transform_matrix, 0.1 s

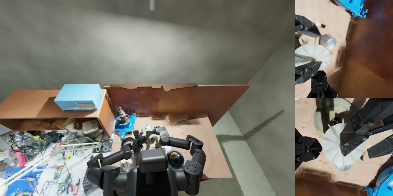R 485 -76 111, 40 8 -91, 89 20 40, 0. L 459 31 125, 79 -36 -49, -15 -90 41, 69. Camera -69 24 1301, 65 -1 -76, -2 -100 0
right matrix: -0.212 0.893 0.396 0.485 0.977 0.196 0.080 -0.076 -0.006 0.404 -0.915 0.111; gripper: 0.000
left matrix: 0.591 -0.148 0.793 0.459 0.256 -0.898 -0.358 0.031 0.765 0.415 -0.493 0.125; gripper: 0.069

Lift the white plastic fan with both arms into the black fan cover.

right matrix: -0.294 0.856 0.425 0.473 0.956 0.261 0.135 -0.042 0.005 0.445 -0.895 0.113
left matrix: 0.546 -0.127 0.828 0.441 0.278 -0.905 -0.322 0.048 0.790 0.406 -0.459 0.129; gripper: 0.066
